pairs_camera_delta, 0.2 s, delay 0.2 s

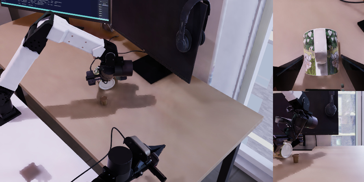R -130 -51 1297, -17 18 97, 96 -17 20, 86. Camera 862, -1 -75 -66

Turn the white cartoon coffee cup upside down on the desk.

position x=-3 y=-4 z=+2 rotation rx=+5.3 ry=-1.6 rz=+0.4 grip=-50
